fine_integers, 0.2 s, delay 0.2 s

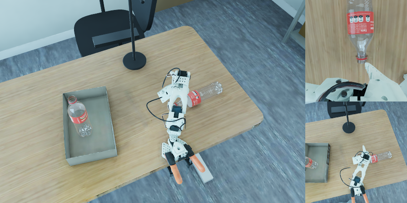R 153 -113 119, 12 -12 -99, -99 4 -12, 99. Camera -386 282 1008, 51 -25 -82, -45 -89 0
15333,-11278,11863,-21558,22655,-2570,9876

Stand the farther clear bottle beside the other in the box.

13565,-15994,11220,-22096,22700,-2175,9866
